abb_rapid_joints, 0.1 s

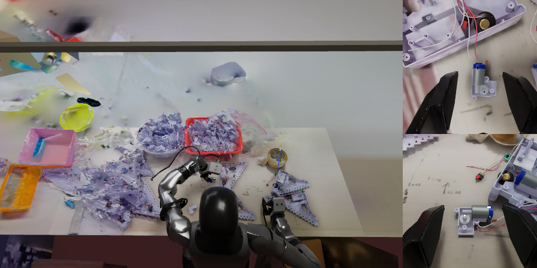R joints 30 -65 16 -17 54 -22 -8, 205 -260 34, 89 11 -45, 12 -99 0, 59. L joints -81 40 -74 22 -25 23 -63, 302 20 37, -13 -46 -88, -97 23 2, 45. Camera -120 45 1102, 54 3 -84, 5 -100 -1
T_ROB_R: MoveAbsJ [29.6,-64.8,16.3,-17.2,54.2,-22.3,-8.4], vmax, fine, tool0;
T_ROB_R: g_MoveTo 58.9;
T_ROB_L: MoveAbsJ [-81.0,40.4,-73.8,22.2,-24.7,22.8,-62.9], vmax, fine, tool0;
T_ROB_L: g_MoveTo 45.4;

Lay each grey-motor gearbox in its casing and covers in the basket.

T_ROB_R: MoveAbsJ [27.0,-63.0,18.1,-13.8,53.2,-21.6,-6.9], vmax, fine, tool0;
T_ROB_R: g_MoveTo 60.1;
T_ROB_L: MoveAbsJ [-79.9,38.9,-74.4,23.5,-24.0,22.0,-61.6], vmax, fine, tool0;
T_ROB_L: g_MoveTo 44.6;
